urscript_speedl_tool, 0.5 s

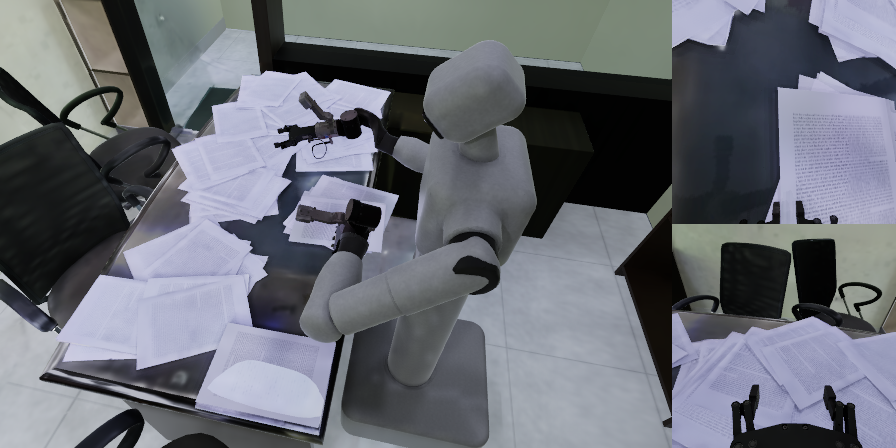R -188 839 1161, -97 25 7, 6 -4 100, 71. L 6 966 797, -28 88 37, 14 -35 93, 17. Camera 1005, 1 74 67, 100 -1 0

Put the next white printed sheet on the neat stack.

speedl(in_tool([0.000, 0.000, 0.000, 0.00, 0.00, 0.00]), a=5) # right
rq_move(0) # right
speedl(in_tool([-0.006, 0.000, 0.019, 0.00, 0.00, 0.00]), a=5) # left
rq_move(255) # left
